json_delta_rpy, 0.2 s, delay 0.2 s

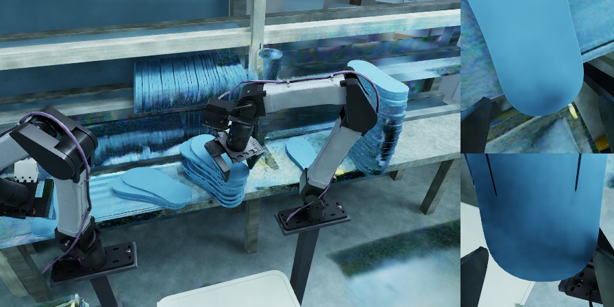R 112 -106 142, 34 10 -94, 35 -94 3, 86. L 154 453 73, 53 -23 -82, -34 -94 5, 86. Camera -607 107 780, 77 -21 -61, -26 -97 0

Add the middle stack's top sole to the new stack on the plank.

{"right": {"rotation": {"roll": -0.1, "pitch": 0.1, "yaw": 0.1}, "grip": 1.00}, "left": {"grip": 1.00}}
